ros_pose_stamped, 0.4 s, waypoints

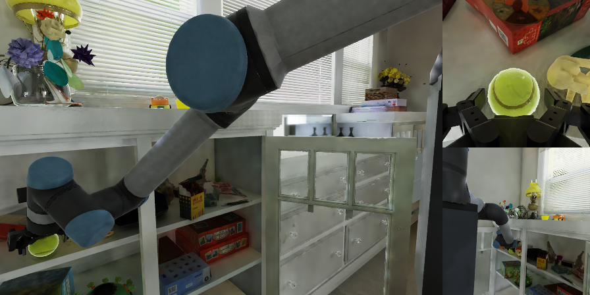R 853 342 32, 63 -9 -77, -14 -99 0, 80. Camera 120 539 349, 59 -80 -11, -81 -59 -2
pose: {position: {x: 0.8529, y: 0.3421, z: 0.0319}, orientation: {x: 0.938, y: -0.066, z: 0.338, w: 0.024}}
gripper: {position: 0.0795}

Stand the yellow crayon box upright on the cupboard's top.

pose: {position: {x: 0.7812, y: 0.3256, z: 0.0889}, orientation: {x: 0.938, y: -0.064, z: 0.340, w: 0.022}}
gripper: {position: 0.0848}
